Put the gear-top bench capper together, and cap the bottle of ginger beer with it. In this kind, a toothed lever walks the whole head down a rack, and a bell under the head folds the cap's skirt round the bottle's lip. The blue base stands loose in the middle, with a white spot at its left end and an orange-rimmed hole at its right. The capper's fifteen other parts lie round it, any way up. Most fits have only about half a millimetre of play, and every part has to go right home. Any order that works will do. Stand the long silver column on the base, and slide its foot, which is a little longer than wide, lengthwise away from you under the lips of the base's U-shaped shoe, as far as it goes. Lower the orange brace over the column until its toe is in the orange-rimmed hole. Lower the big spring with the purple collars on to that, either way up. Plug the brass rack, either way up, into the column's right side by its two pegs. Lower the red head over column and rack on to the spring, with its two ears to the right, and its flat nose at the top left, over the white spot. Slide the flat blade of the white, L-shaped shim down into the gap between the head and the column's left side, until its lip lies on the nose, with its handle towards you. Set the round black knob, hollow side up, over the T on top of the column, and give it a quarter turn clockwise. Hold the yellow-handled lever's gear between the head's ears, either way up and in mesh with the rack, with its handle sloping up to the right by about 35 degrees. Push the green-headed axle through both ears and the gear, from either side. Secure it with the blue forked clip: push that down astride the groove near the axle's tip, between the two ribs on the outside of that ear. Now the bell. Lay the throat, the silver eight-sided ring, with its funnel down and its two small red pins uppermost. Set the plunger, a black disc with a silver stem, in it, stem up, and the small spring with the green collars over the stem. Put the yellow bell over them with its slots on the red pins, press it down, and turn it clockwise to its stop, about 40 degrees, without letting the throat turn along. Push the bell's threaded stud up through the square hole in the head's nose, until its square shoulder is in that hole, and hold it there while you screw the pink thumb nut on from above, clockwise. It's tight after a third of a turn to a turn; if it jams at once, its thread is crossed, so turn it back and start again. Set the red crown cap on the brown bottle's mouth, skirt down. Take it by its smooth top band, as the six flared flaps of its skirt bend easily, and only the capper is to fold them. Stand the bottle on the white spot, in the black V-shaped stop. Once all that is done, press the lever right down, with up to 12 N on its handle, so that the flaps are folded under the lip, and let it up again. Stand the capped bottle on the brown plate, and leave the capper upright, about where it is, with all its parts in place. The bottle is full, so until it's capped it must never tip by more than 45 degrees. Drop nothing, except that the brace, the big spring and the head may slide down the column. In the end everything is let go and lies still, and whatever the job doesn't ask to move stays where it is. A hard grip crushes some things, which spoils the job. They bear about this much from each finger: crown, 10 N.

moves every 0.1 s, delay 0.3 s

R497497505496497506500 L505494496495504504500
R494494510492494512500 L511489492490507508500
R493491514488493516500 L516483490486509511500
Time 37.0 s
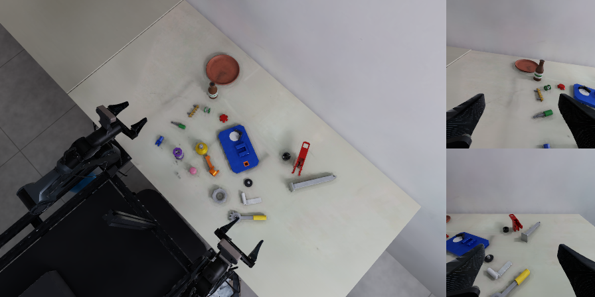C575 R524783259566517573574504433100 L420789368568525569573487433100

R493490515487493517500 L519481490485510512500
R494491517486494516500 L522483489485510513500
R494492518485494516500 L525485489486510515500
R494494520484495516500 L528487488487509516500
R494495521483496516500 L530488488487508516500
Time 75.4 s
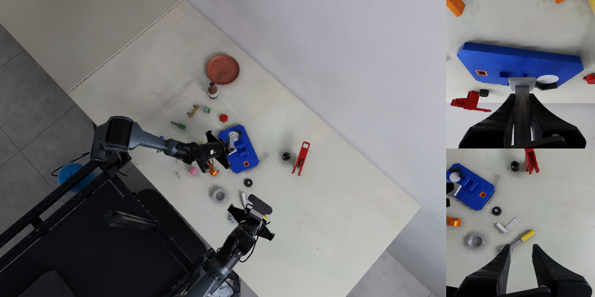C575 R529781272526588539581502442029 L509817339562573530452505588018

L506503492505511499490
L506503492505511500490
L505504492505511500490
L505505492505511500490
L505505492505510499490
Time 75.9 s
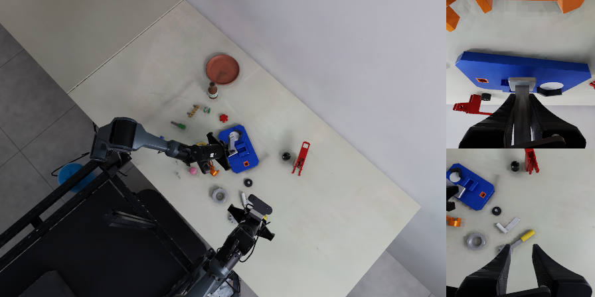C575 R529781272526588539581502442029 L509821338563572529454505589018

L505503492505510499490
L504500492505510500490
L504498492505511500490
L504498492505511500490
L504498492505510500490
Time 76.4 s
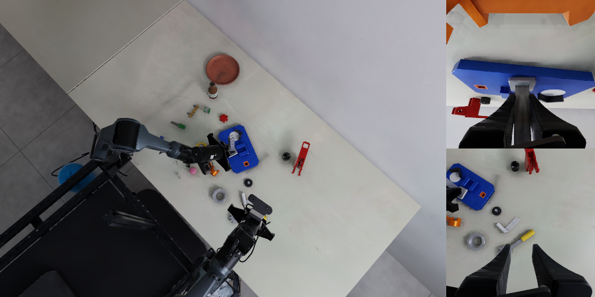C575 R529781272526588539581502442029 L510824338563572528454506589018

L503498492505510500490
L503498493505509500490
L503498494504507500490
L502498496502505500490
L502498498501503500490
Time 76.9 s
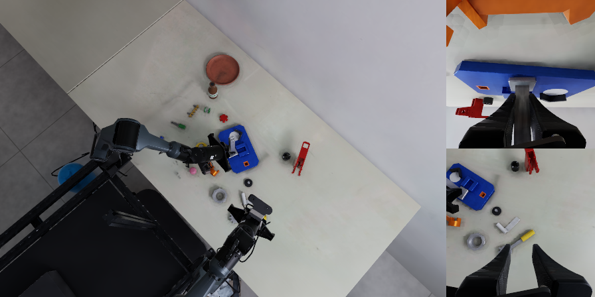C575 R529781272526588539581502442029 L510824338564572527457504590018

L501498500
L501498502
L501498501
L500498501
hold
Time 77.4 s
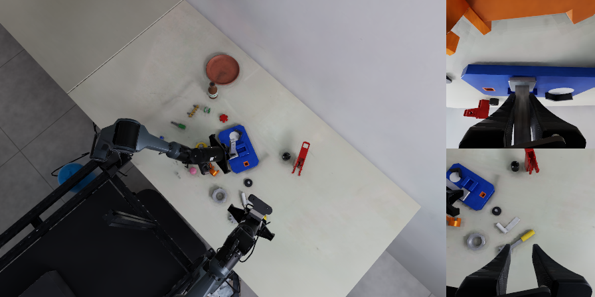C575 R529781272526588539581502442029 L510824336565571525462502592018

hold
hold
hold
hold
hold
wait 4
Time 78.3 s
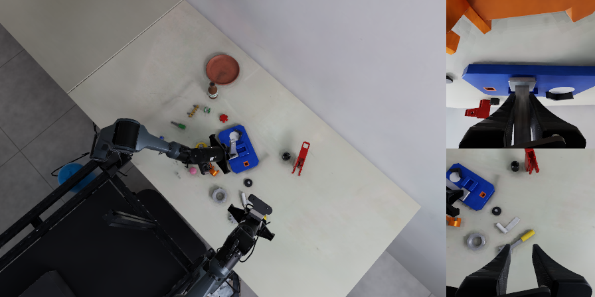C575 R529781272526588539581502442029 L511824336566571525463502593018

L500498503
L499496505
L499497504
L500499504
L500500503
L500501502
L500501502
L500500502
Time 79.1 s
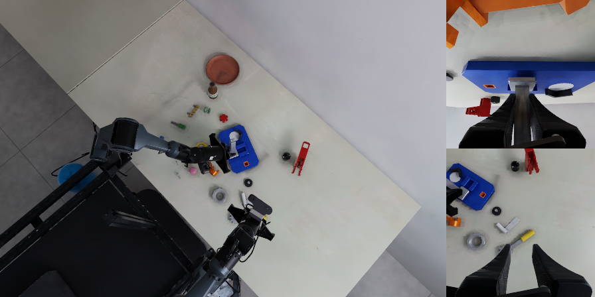C575 R529781272526588539581502442029 L511822336566571525464502593018

hold
hold
hold
hold
hold
hold
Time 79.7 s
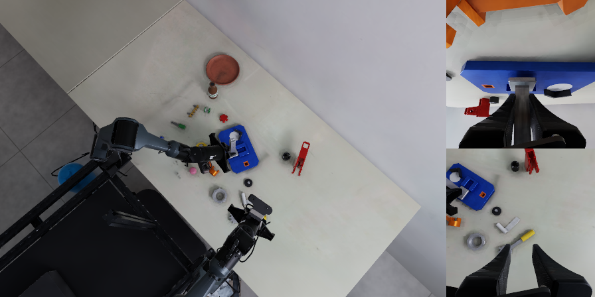C575 R529781272526588539581502442029 L510822337566571525463502593018

hold
L500501499
L500502497
L500505499
L500507500
L503507501
L504507502
L506505502
L509502502
L510501502
L510500504
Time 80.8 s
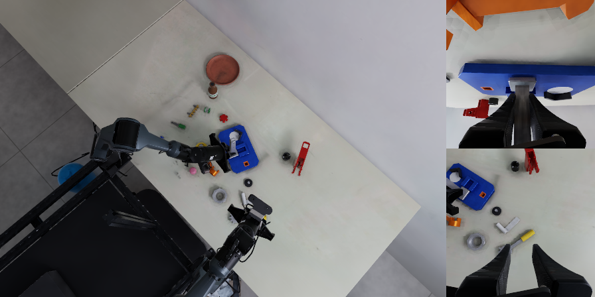C575 R529781272526588539581502442029 L511824337566571525463502593018

L509501504
L508501504
L507501503
L505501503
L505500502
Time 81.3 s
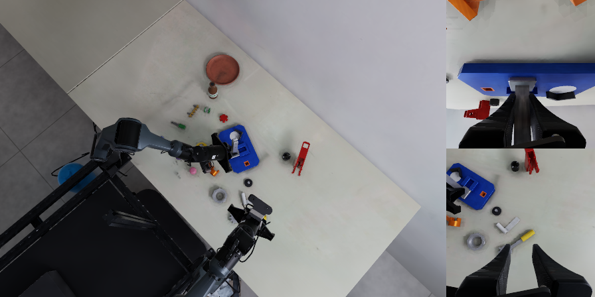C575 R529781272526588539581502442029 L512824337565572524464501593018

L503501502
L502501501
hold
hold
hold
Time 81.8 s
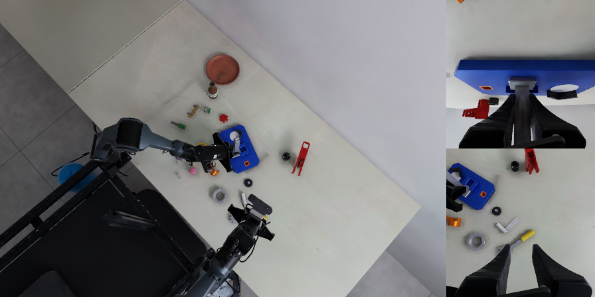C575 R529781272526588539581502442029 L514824338566571524464502593018

hold
L503500501
L507500503
L510499504
L511499504
L510499504
L511499504
L511498504
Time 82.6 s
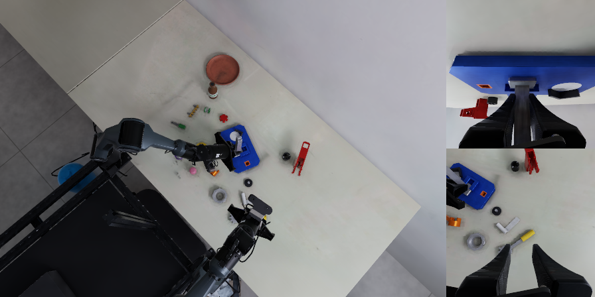C575 R529781272526588539581502442029 L516824339566571525463502593018

L512498505
L508499504
L505499502
L501498500
L499498498
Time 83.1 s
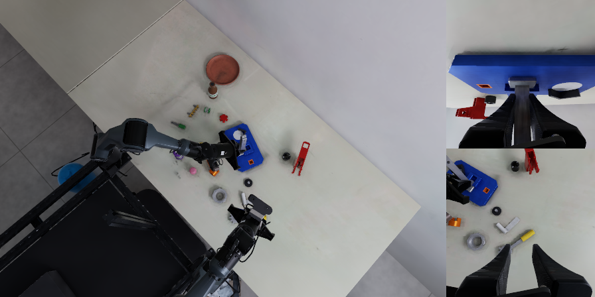C575 R529781272526588539581502442029 L520824340565571526462502592018

L499498498501502500514
L499498498500502500510
L499498499500502500507
L498499498
L498499497
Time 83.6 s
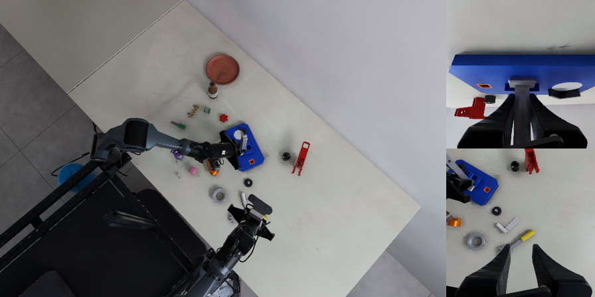C575 R529781272526588539581502442029 L521824340565571526462502592023

L498499496
L491492493
L484486492
L479483491
L477484490
L483492492
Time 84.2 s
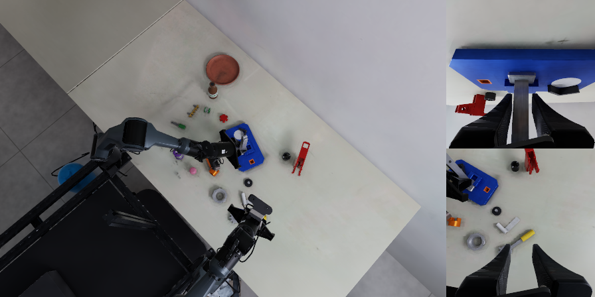C575 R529781272526588539581502442029 L520821340566570525462503593027

L489499496
L493503499
L494505499
L494505499
L495503499
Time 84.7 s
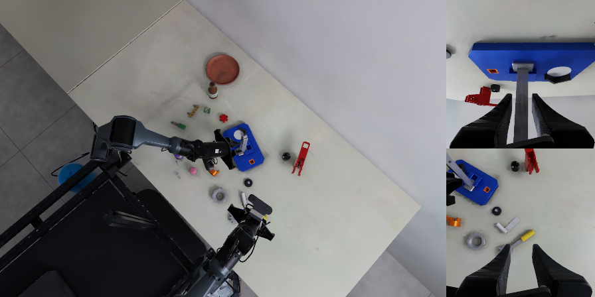C575 R529781272526588539581502442029 L516815338567570524463504593027

L497502499
hold
hold
hold
hold
